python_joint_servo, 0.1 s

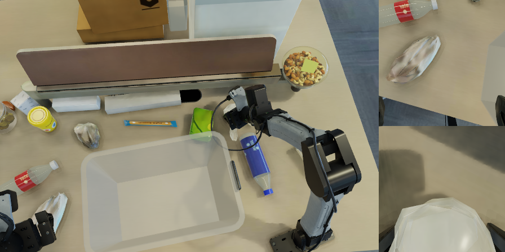R joints 0 115 67 -6 -10 -11, 482 -282 20, 58 17 -79, 25 -97 -2, 76. L joints 13 76 98 -85 5 12, 269 358 302, 46 1 -89, 0 -100 -1, 98. Camera 112 30 951, 37 -14 -92, -35 -94 0
right.servo_j([-0.005, 2.002, 1.172, -0.107, -0.170, -0.197])
right.gripper.move(0.076)
left.servo_j([0.229, 1.334, 1.711, -1.479, 0.087, 0.205])
left.gripper.move(0.098)

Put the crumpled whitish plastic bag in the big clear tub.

right.servo_j([0.003, 1.819, 1.205, -0.220, -0.167, -0.174])
right.gripper.move(0.036)
